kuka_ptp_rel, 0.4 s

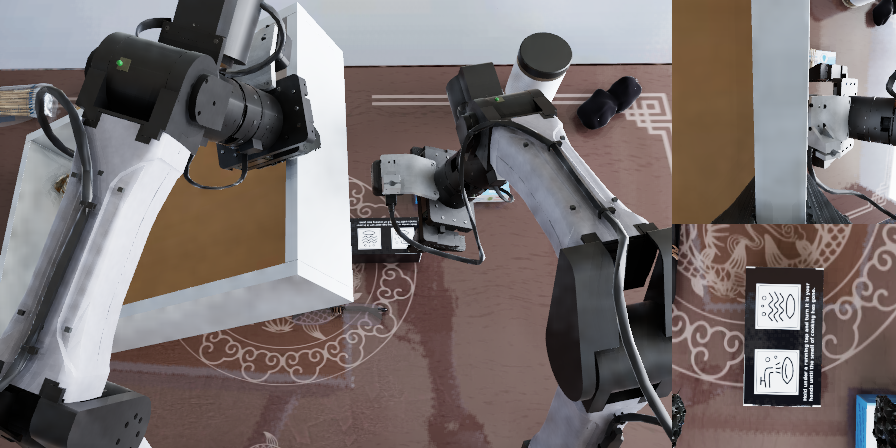R joints 8 108 83 -60 -25 -79, 354 -106 103, 1 42 -91, 100 -4 0, 92. L joints -22 102 118 -78 20 -30, 353 27 306, 29 -47 -83, -3 -87 49, 15. Camera -4 -1 860, 42 0 -91, -5 -100 -2

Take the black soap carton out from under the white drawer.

R: PTP_REL {A1 3.30, A2 3.14, A3 -5.56, A4 10.17, A5 0.16, A6 3.55}
R: GRIP(92.7)
L: PTP_REL {A1 -0.15, A2 0.09, A3 0.11, A4 0.03, A5 -0.07, A6 -0.14}
L: GRIP(0.0)
